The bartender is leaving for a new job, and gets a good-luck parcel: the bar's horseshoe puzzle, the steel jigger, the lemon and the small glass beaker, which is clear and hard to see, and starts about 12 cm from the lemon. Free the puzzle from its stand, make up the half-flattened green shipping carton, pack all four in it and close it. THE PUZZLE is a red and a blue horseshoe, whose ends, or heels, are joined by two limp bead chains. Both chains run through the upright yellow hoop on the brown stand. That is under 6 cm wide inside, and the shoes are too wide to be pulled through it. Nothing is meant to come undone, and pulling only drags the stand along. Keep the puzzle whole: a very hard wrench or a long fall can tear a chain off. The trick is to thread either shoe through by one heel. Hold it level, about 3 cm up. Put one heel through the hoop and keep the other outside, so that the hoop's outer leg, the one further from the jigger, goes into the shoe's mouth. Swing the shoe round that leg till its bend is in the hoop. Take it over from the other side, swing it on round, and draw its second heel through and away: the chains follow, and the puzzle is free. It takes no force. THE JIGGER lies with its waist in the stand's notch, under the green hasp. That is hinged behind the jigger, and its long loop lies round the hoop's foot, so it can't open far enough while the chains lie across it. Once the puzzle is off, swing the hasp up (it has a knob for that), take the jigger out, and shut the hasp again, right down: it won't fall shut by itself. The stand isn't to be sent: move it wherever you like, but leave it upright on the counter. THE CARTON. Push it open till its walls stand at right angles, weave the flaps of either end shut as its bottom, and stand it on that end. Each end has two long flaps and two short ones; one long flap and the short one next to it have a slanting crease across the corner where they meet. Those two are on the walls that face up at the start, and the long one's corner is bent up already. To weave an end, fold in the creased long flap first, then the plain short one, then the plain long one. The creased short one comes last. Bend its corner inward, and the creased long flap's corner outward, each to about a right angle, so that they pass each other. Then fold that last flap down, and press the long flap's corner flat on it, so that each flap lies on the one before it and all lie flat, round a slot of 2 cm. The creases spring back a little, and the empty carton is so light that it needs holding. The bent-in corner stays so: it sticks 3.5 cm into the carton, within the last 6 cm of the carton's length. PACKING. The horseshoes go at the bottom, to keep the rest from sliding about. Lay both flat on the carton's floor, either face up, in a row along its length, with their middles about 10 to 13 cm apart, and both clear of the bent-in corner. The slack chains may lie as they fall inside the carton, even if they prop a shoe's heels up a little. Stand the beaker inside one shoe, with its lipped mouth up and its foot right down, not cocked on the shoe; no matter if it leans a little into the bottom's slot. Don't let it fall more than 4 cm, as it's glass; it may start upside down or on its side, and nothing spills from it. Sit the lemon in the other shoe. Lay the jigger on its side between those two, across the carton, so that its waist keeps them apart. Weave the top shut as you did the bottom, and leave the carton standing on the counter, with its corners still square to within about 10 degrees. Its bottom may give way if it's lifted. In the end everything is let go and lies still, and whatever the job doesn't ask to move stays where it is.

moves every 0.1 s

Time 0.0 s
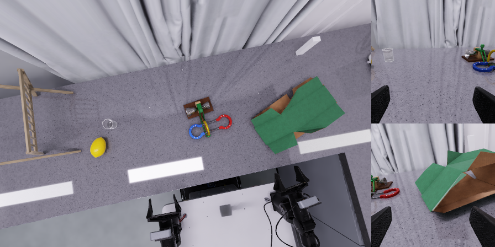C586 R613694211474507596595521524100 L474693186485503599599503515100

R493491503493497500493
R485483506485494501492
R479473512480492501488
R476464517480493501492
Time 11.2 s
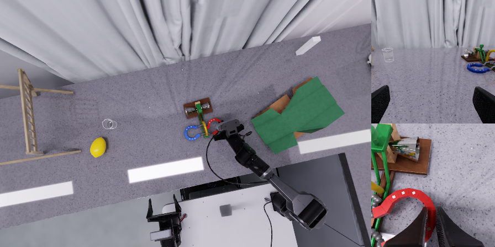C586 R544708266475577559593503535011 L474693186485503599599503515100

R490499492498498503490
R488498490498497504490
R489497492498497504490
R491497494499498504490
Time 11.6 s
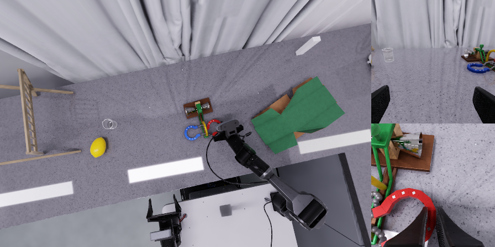C586 R543709265474578557593505536011 L474693186485503599599503515100

R486496492500495503490
R481495489501492503490
R477494488501489503490
R475494487501487503490
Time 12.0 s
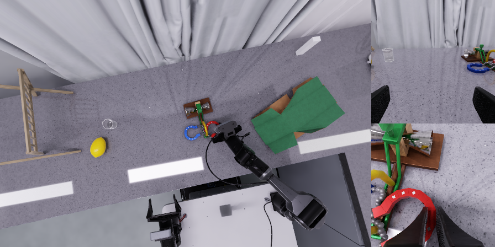C586 R541709263470578555590504543011 L474693186485503599599503515100

R476494490500485504490
R476494493501482504490
R479494496501481504490
R480495499501480503490
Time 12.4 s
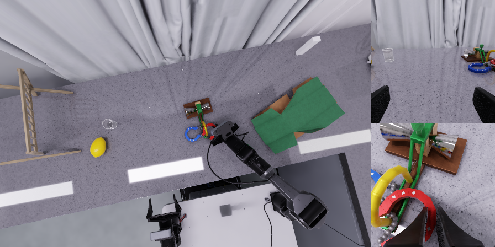C586 R537709262460578548581505559011 L474693186485503599599503515100

R480496500500481503490
R480496500500481504490
R481497499499482506490
R482498498499482508490
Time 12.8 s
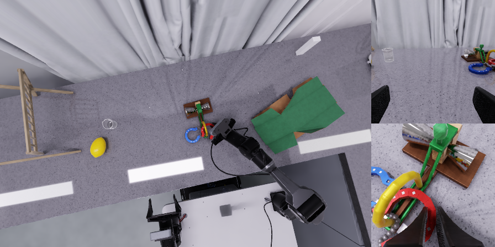C586 R534709263450577539566505575011 L474693186485503599599503515100

R482499496498483510490
R483498496497484512490
R483497496496484514490
R483497495496484515490
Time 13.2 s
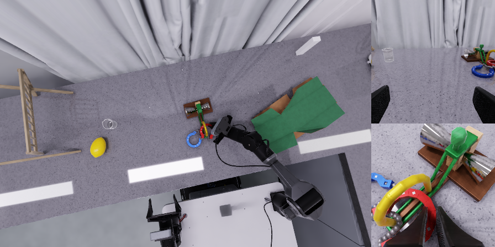C586 R532710264437573528550510586011 L474693186485503599599503515100

R483496495496484515490
R483494494496485515490
R483495494495489513490
R483496493495492511490
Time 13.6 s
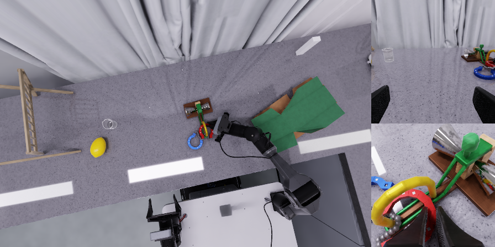C586 R530712265428567518536514592011 L474693186485503599599503515100

R485495492495495509490
R487494492494497508490
R488494491493498507490
R489494492493499507490
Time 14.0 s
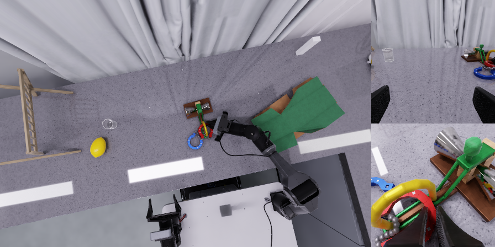C586 R529712265426565517534513593011 L474693186485503599599503515100

R489494491493499507490
R489494491493499507520
R490494492494500506520
R492494493495500505515
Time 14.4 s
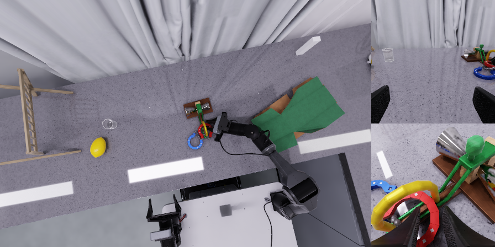C586 R528712264424563515533518593029 L474693186485503599599503515100

R495494496498500503500
R497496498
R499497499
R499497500
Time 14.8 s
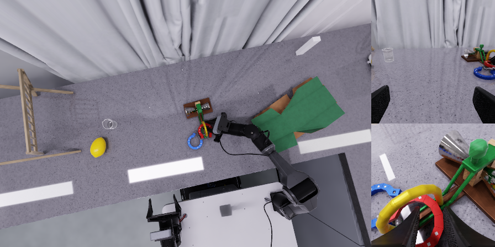C586 R527711264423562514533520592029 L474693186485503599599503515100

R499497500
R500498500
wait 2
R503495500
R506491500
R509488500
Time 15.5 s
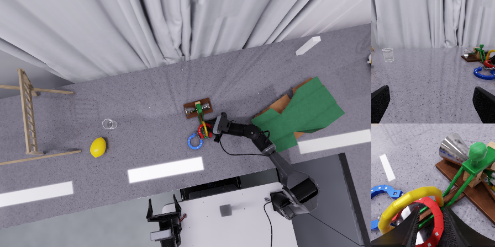C586 R527710264423562514533520592030 L474693186485503599599503515100

R511486499
R518485498
R524483498
R531480497
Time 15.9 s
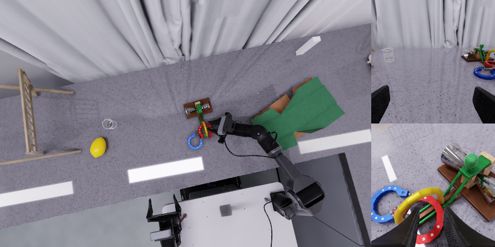C586 R531703263422561513531520593030 L474693186485503599599503515100

R536478497
R528486498
R528486498
R530484498498503498500
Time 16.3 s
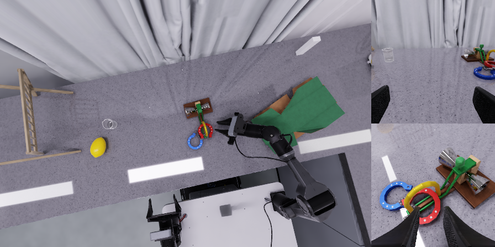C586 R539695262422561514531519593030 L474693186485503599599503515100

R534481498498504498500
R537482504497508499500
R540485509496511499500
R535492511495512499500
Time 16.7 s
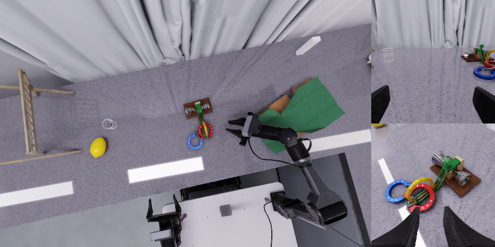C586 R550685262423561519538520590030 L474693186485503599599503515100

R536495514494515499500
R538496516493517500500
R535499516494516500500
R537498517494517501500
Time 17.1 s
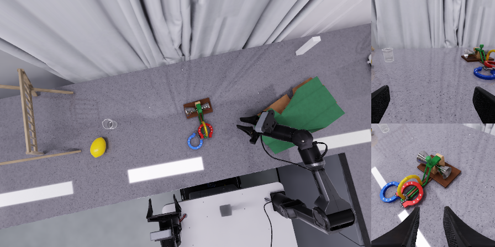C586 R560681265426561527550525583030 L474693186485503599599503515100

R540498517494519501500
R536500516495518501500
R538499516495519501500
R541498517496521501500
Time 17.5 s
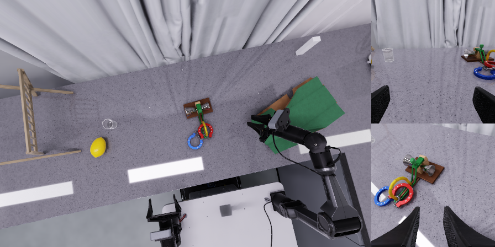C586 R571677267430561536563530572030 L474693186485503599599503515100

R537499517496519501500
R540499517497520502500
R543498517496521502500
R539500516497519502500
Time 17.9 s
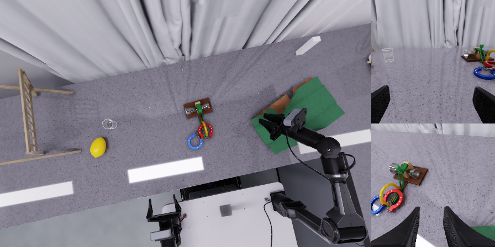C586 R581673269435561546574535558030 L474693186485503599599503515100

R541499515497520502500
R544499514497522503500
R539500514498519502500
R542500513498520503500
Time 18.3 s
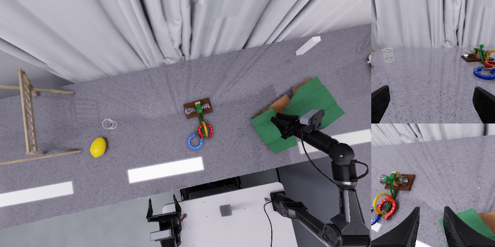C586 R591669269442560555581539543030 L474693186485503599599503515100

R546499512498522503500
R540501512498519502500
R542499511499521503500 L502493507493502500492
R546499510499522503500 L504486514486504500492
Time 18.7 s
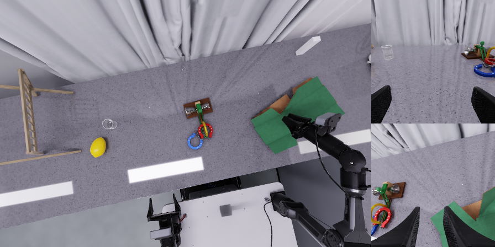C586 R601665268450559563586544528030 L474696187485510598599504514095

R542501511499520503500 L504482513488503500495
R544500509499521503500 L507469519489506501491
R548499507500522504500 L509467525487507502491
R542501508500519503500 L508470522490506502500
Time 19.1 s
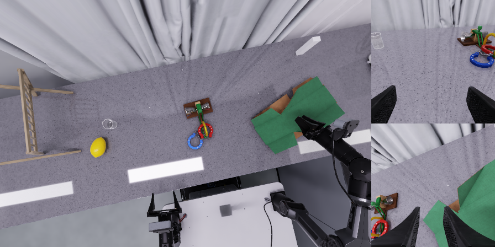C586 R611661266459557571586549511030 L476692192491528595600505508084

R543500507501520503500 L510471527491507502491
R546500506500522504500 L512472533490509501492
R542502507500520503500 L511473530492508501500
R542504507500520503500 L513472533494509500491
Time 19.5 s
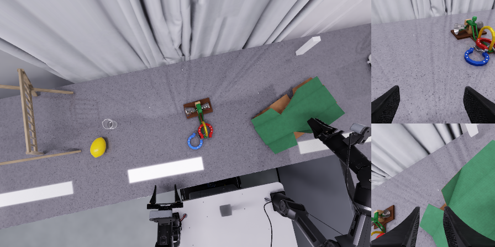C586 R620658264468555577584554497030 L479689200497542591600508499074

R543507507500520503500 L515473536494510499491
R543508507500520502500 L515473536495510499495
R543511508500521502505 L517477538495510498491
R543513508499521502505 L519481540494511498492
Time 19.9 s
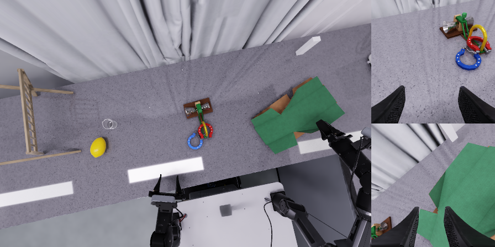C586 R628658262478555581579558482033 L483687212507553585599507488062

R543514509499521502500 L520484539493511497500
R543517509499520501510 L524487539494513497491
R543519510498520501510 L526489538494513496491
R543520510498520501505 L528489538495514496495
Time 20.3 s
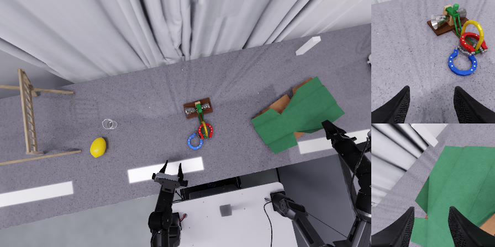C586 R635661261489557581572562467043 L488691225517564575597503476052

R542522511498521500510 L529490537496514495491
R542524511498521500510 L531491536497514494491
R542525512498520499505 L532492535497514494500
R540526512499520499510 L534492533497514493491
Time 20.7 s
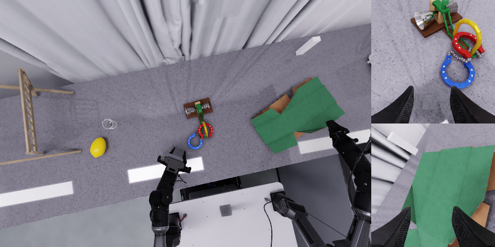C586 R642666260501560580560563452055 L494697238527570566593497464041

R540528513500519498510 L535492531498514493492
R538528514500518498505 L534490527499514492500
R532522514500513496500 L528484518501511493500
R528519514501511496510 L526480514502510493491
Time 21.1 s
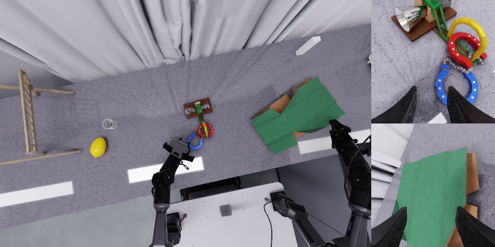C586 R649672260512562577548565441064 L500705247535574557589492456034

R526517514502509495510 L526478511503509493491
R524517514503509495505 L526476510503509492495
R523515514503507494500 L525475508504509492500
R521513514502506494500 L524472506504508493500
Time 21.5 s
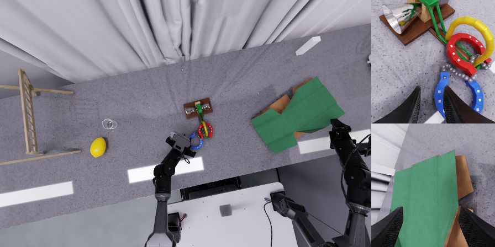C586 R652675260517562576541566437071 L503709251539575554587489452027

R519511514502504493500 L523469504504508493500
R518510514502503493500 L522467503504507493500
R517511514502503493500 L521467502505507493500
R517510514502503493500 L521467502505507493500
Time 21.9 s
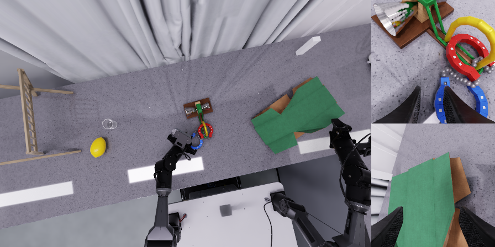C586 R654677260521562576537567435071 L504712253541575552585488450027

R517510514502502493500 L522466502505507493500
R515508513502501492500 L521464500505506493500
R513507513502500492500 L519461498505506493500
R512506513502499492500 L518460497505505493500
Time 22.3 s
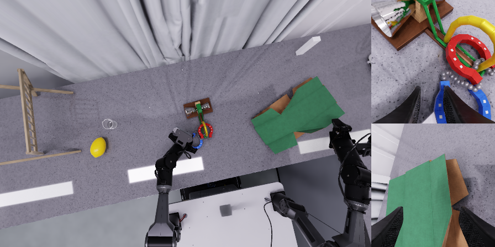C586 R655678260522562575535567434071 L505713254542575550585487448027

R512506514501499492500 L517460497505505493500
R512505514501499492500 L517460497505505493500
R512505514502499492500 L517460496505505493500
R510501512503498493500 L514466496505504494500
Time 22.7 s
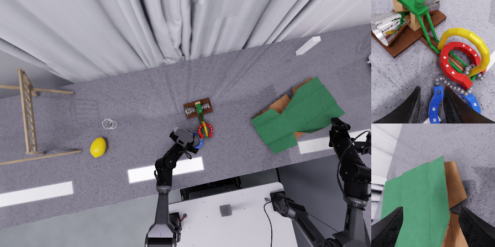C586 R656680262524562575537565434071 L508708254546573551583485446027

R506498509503499495500 L509475496504503496500
R503497505502499496500 L506486497502502498500
R502497503 L503494498
R501498501
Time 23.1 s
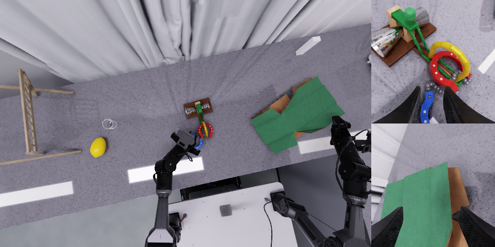C586 R658680263526560576541564435071 L510703254549570552581484444027

hold
hold
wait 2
L503502502498492499500
L507504504496485499500
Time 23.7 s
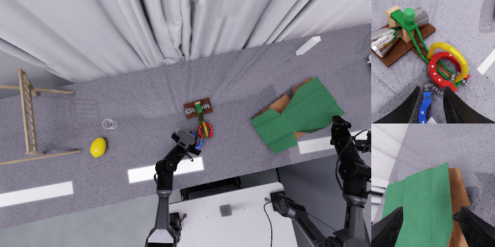C586 R658679263526560576541565435071 L511703254548570552583483447027

L509506506495479499500
L507509507495476500500
L506510508495476500500
L505509509496476500500
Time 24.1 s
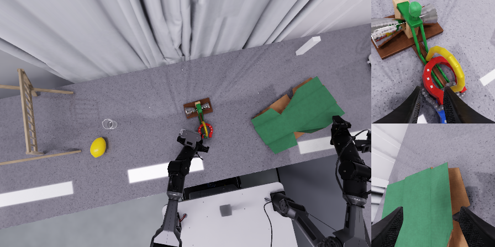C586 R658680263526560576541565435071 L516705254536575556593478470027

L503510512498481500500
L502512517500485501500
L502515523503491502500
L502518526504496503500
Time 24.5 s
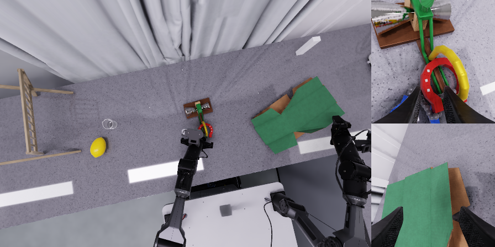C586 R658680263526560576540565435071 L518710256528578556596476487027

L500514523505499503500
L499509520506500504500
L498503515506500504500
L498500512506500503500
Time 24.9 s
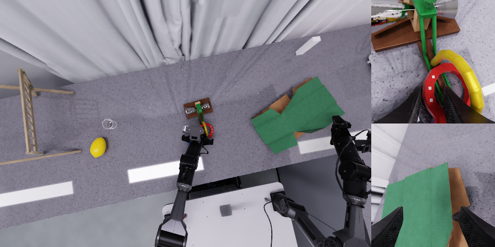C586 R658680263526560576540565435071 L519713259527578556596476488027

L497498511506500503500
L497498511506501503500
L498498511506501503473
L497498511506500503473
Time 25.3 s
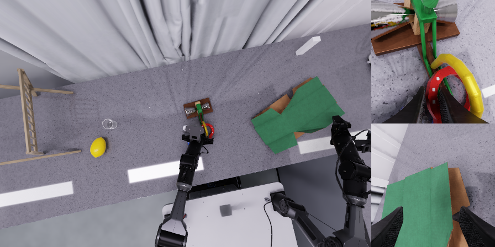C586 R658680263526560576541565435071 L519713260526577558596476487017

L498499508505500503483
L497501505503500502484
L498502503502500501484
L497502502
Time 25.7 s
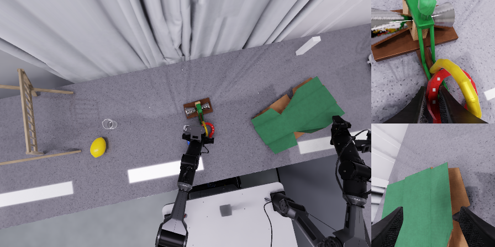C586 R658680263526560576541565435071 L519712261526576560597478486017

L496500500501497495490
L495498498502495489490
L495497495502491486490
L495496493501487486490
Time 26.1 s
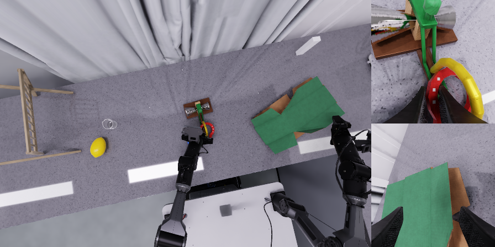C586 R658680263526560576541565435071 L519713261529572563595471489017

L495495491500484489490
L495495490500481492490
L496494489500480495490
L497493489500480496490
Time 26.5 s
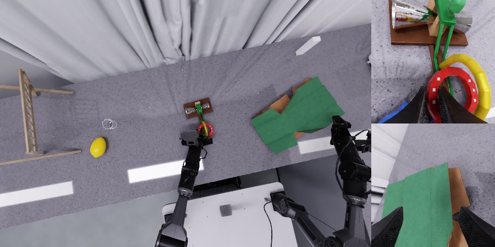C586 R658680263526560576541565435071 L517713258520570568593465509017

L496494488500479497490
L495494488500478498490
L495493488500477499490
L494493489500477501490
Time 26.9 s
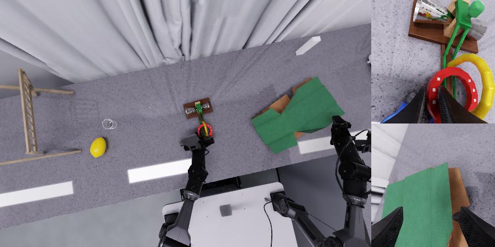C586 R658680263526560576541565435071 L517713256506570571587462530017

L493492489501477502490
L491492490501476503490
L491492491501476503490
L491493491501476503490
